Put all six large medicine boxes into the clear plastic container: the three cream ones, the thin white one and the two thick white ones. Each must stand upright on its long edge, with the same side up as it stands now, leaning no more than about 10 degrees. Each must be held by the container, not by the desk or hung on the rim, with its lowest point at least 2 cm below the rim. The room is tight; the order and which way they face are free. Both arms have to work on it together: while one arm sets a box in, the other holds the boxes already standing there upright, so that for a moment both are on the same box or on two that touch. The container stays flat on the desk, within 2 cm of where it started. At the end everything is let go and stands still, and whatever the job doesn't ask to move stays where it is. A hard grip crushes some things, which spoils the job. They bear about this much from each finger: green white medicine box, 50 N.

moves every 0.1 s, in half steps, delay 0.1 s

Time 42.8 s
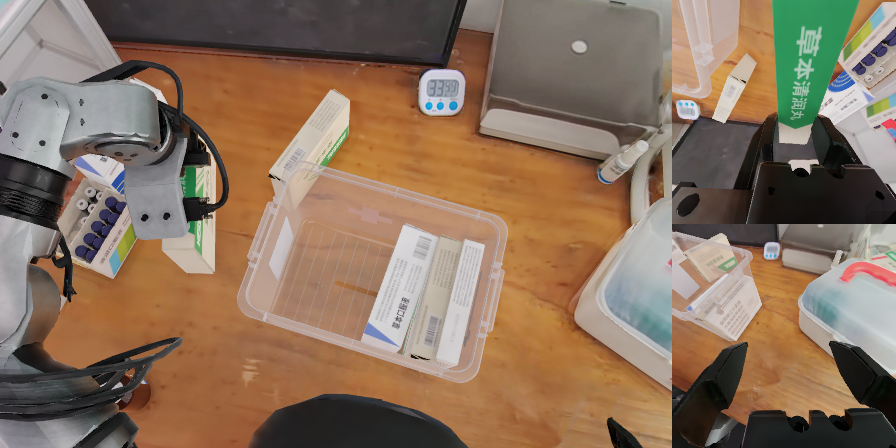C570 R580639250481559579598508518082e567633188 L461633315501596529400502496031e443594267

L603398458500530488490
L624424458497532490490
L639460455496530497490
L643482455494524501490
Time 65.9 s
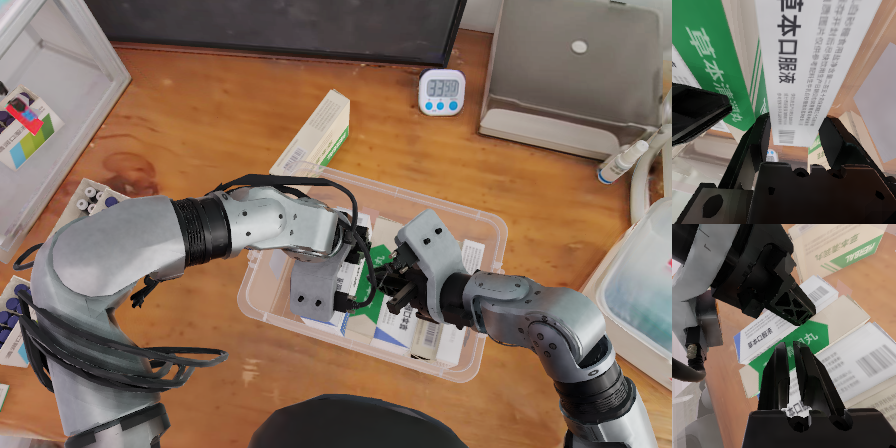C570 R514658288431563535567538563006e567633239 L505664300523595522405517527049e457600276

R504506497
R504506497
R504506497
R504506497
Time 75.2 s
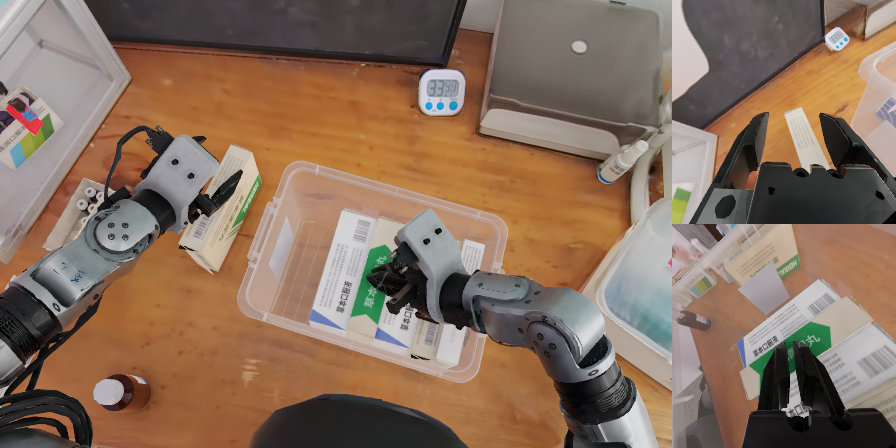C570 R514658288431563535567538563006e567633239 L468646321545545577569537438053e428606249

R502504498 L499498480539560549500
R502504498 L497502478537560552500
R502504498 L495506476535560552500
R502504498 L493510475533560554500
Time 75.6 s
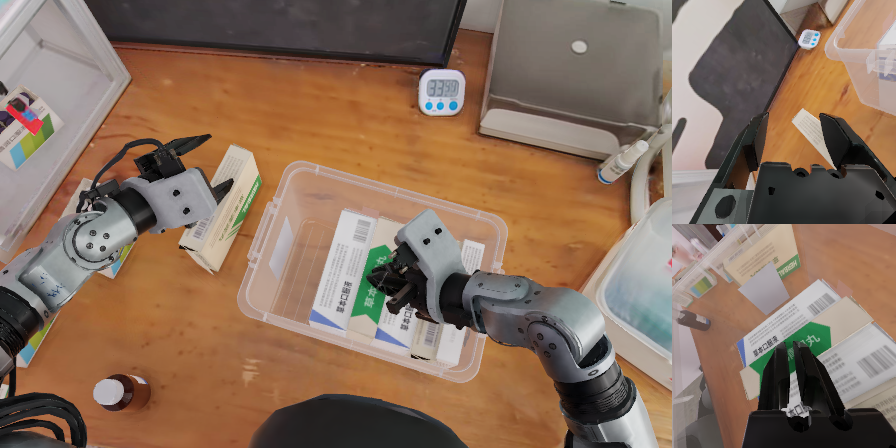C570 R514658288431563535567538563006e567633239 L468644319559542569530568433053e428605248

R504504497 L493514475531560554500
R504504497 L493512477529560555500
R502504498 L493512477525560555500
R502504498 L489514477523560555500e511528523
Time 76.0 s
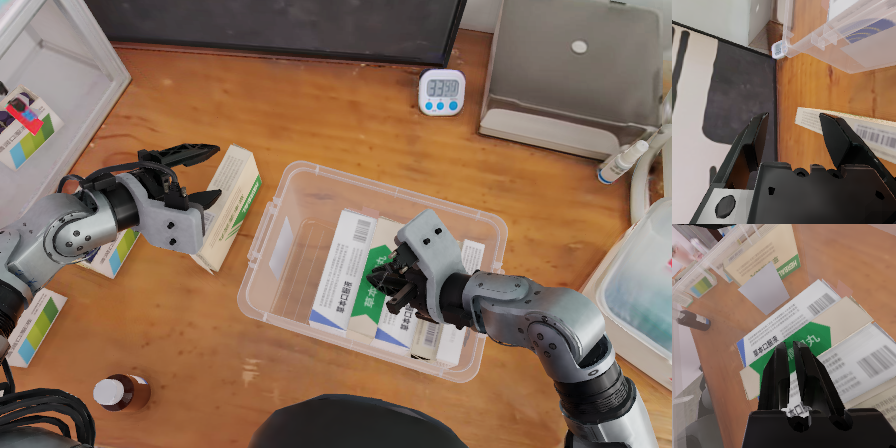C570 R514658288431563535567538563006e567633239 L467644315568549555484583446053e428607250

R504504497 L487516478518560558500e516530532
R502504498 L483512480516560558500
R502504498 L482506484514558561500
R502504498 L479518479508558563500
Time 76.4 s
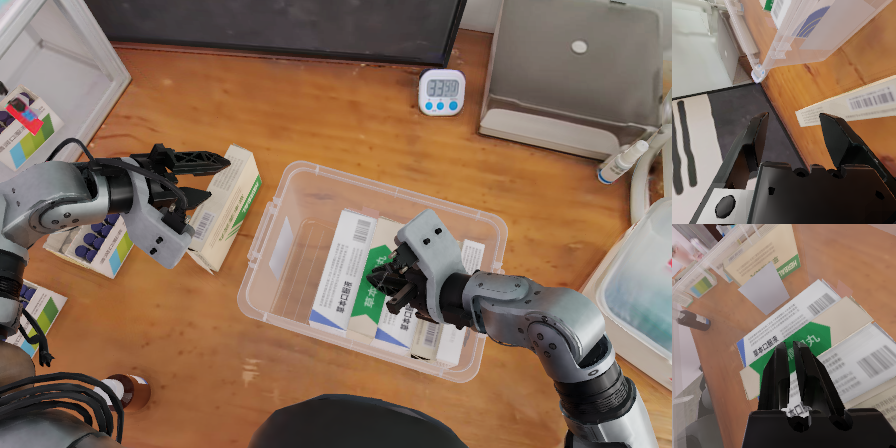C570 R514658288431563535567538563006e567633239 L467644313567565537441576472053e432611257

R504504497 L479524477501556566500
R502504498 L477526477495554569500
R502504498 L475530477489552570500
R504504497 L471536478485552573500e561410536
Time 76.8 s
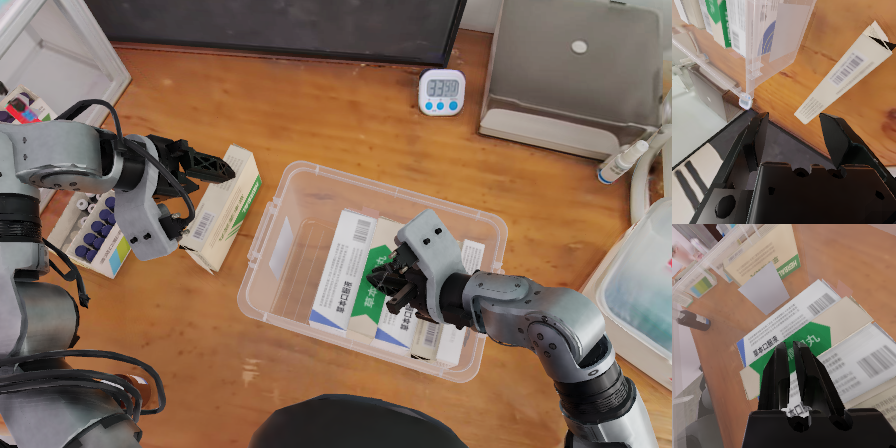C570 R514658288431563535567538563006e567633239 L466643312552582524416554499053e439608266

R502504498 L454560474478550582500
R502504498 L448572473476546582500
R504504497 L455560484482536565500
R502504498 L469546494488530550500
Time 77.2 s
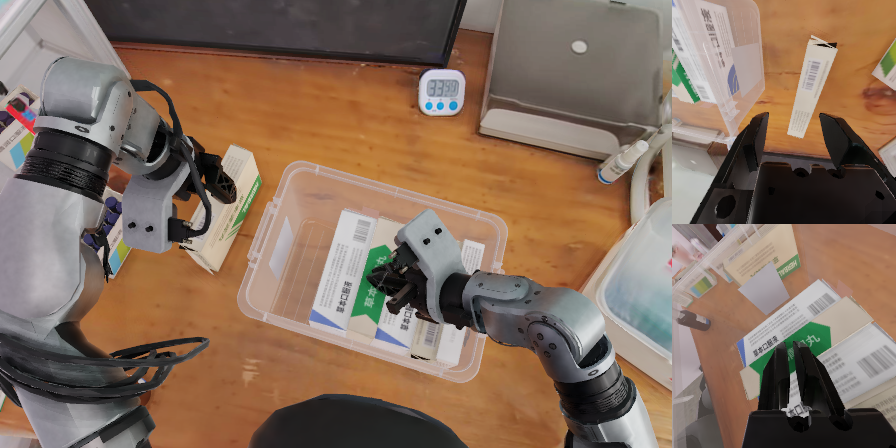C570 R514658288431563535567538563006e567633239 L464648310518598504406516529053e451596272

R502504498 L478526501496516529500
R502504498 L484512502500508516500
R502504498 L488504502501502508500
R504504497 L492504501501502506500
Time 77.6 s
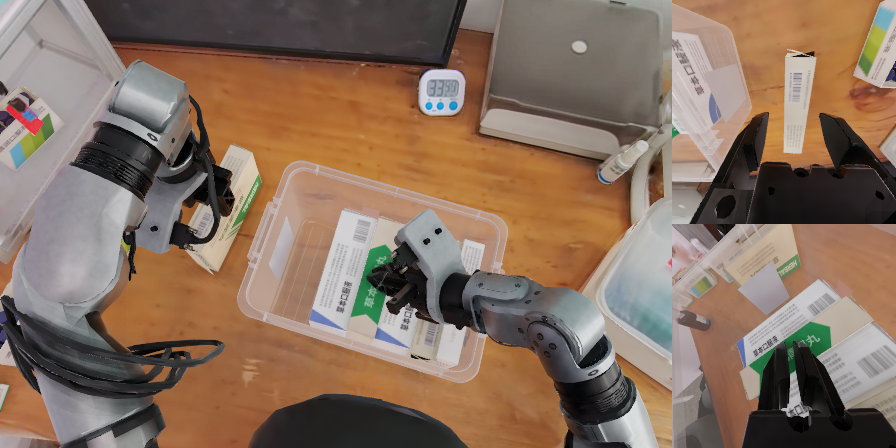C570 R514658288431563535567538563006e567633239 L462652309503600500408503538053e455597274

R502504498 L496502503
R502504498
R504504497 L496502501
R502504498 L496500503
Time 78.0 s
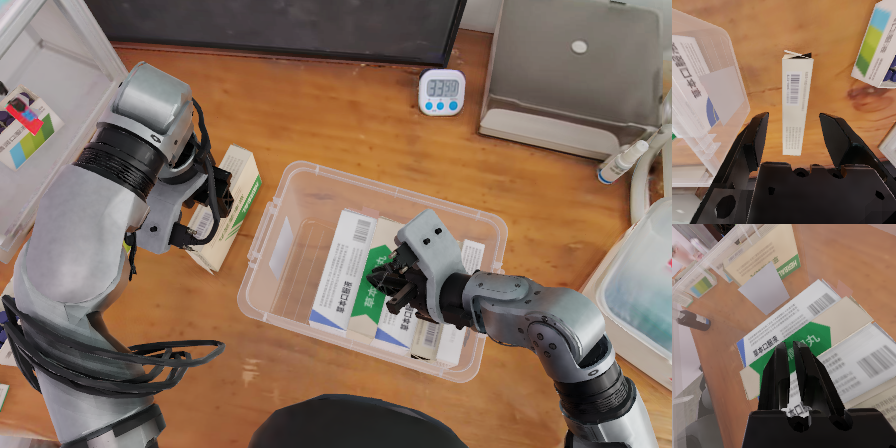C570 R514658288431563535567538563006e567633239 L462653309502600500408502539053e456597275

R502504498
R502504498
R504504497
R504504497
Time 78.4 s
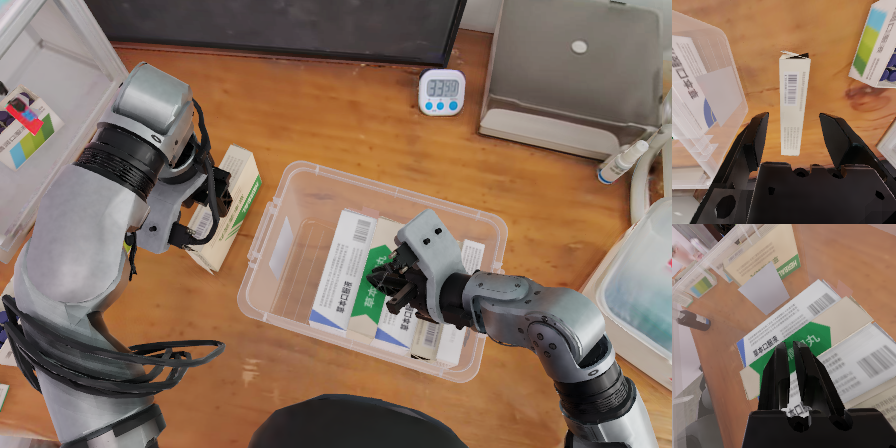C570 R514658288431563535567538563006e567633239 L461653310501600500408501539053e456597275

R502504498
R502504498 L502520500
R502504498 L502540498500498500500
R502504498 L504552497
R504504497 L504550501
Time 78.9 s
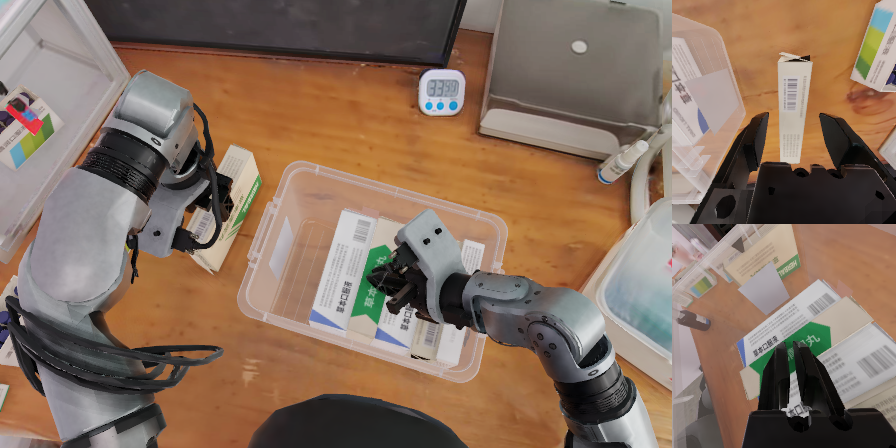C570 R514658288431563535567538563006e567633239 L461657309500600499408500539053e455599275

R504504497 L504530503
R502504498 L504514501
R502504498 L502502500500500498460
R502504498 L502502498500500498460
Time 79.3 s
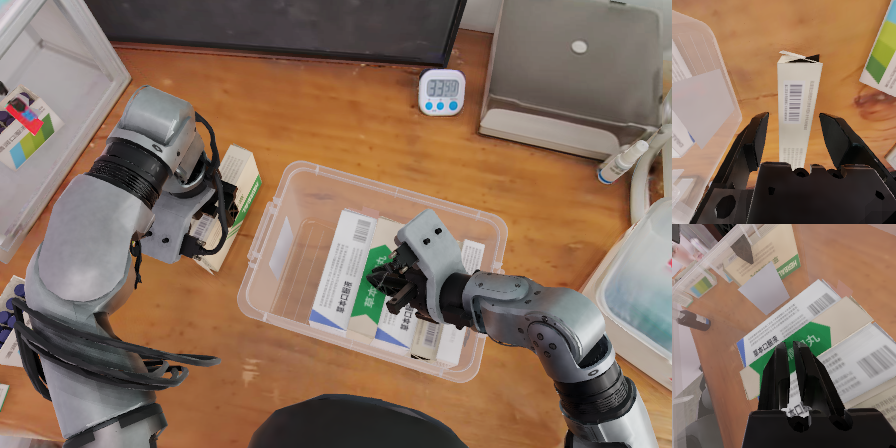C570 R514658288431563535567538563006e567633239 L461662309500600500408500539053e455602275

R504504497 L498502498500500500460
R504504497 L498502498500500500472
R502504498 L498504498498500500472
R502504498 L498504498498500500472
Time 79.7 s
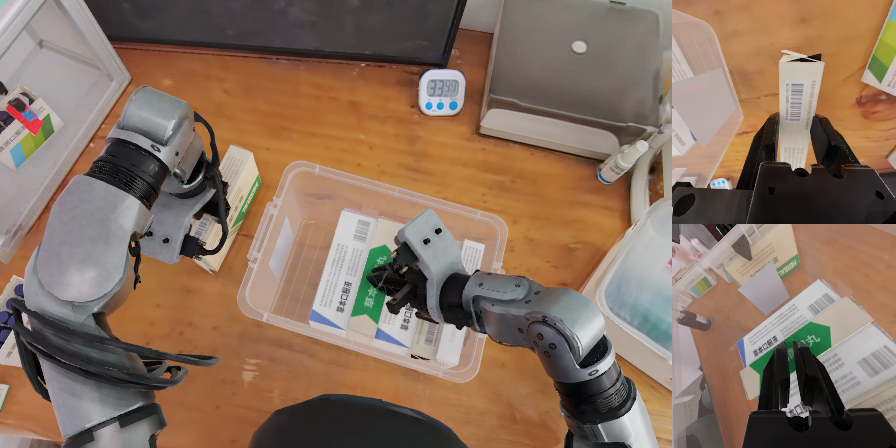C570 R514658288431563535567538563006e567633239 L462662309501600500408501539029e454602275

R504504497 L501478496502498502490
R504504497 L505454491508496503490
R502504498 L519416487514494502490
R502504498 L537392487522496499490e468432468
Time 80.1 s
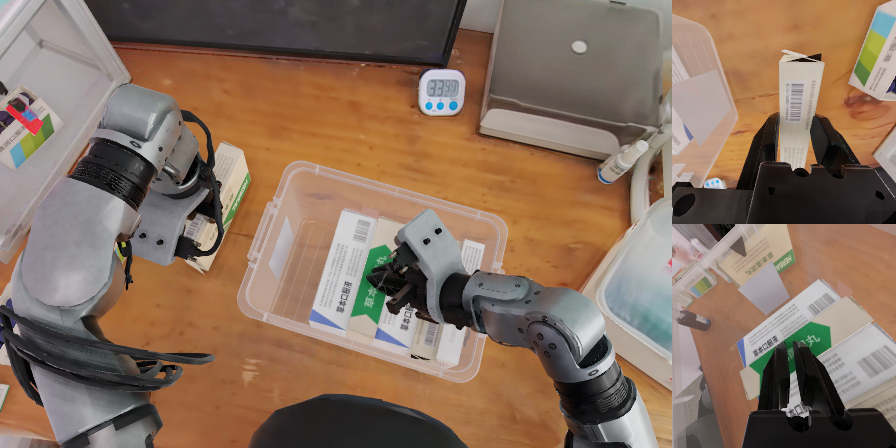C570 R514658288431563535567538563006e567633239 L459658309497600503407496535029e452599273

R502504498 L546374482524496497490e472416459
R502504498 L541380470520492499490
R502504498 L539390461512492498490
R502504498 L541390460512492496490
